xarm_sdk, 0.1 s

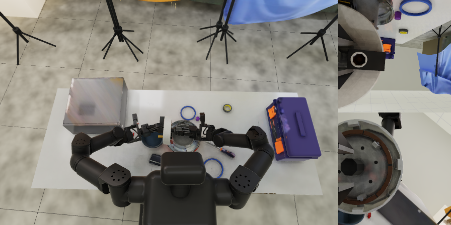R 357 -2 201, 4 100 1, 67 -2 -74, 44. L 381 100 202, 30 -95 -4, 9 -2 100, 34. Camera -19 35 1404, 38 1 -92, 3 -100 0
right.set_servo_cartesian([356.7, -1.7, 200.9, -89.6, -42.1, -2.7])
right.set_gripper_position(354)
left.set_servo_cartesian([380.8, 99.8, 202.4, 92.3, 4.5, 17.4])
left.set_gripper_position(274)

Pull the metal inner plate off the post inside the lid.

right.set_servo_cartesian([355.9, 7.9, 203.1, -89.2, -40.8, -2.6])
right.set_gripper_position(351)
left.set_servo_cartesian([380.8, 99.7, 202.6, 92.3, 4.5, 17.4])
left.set_gripper_position(0)
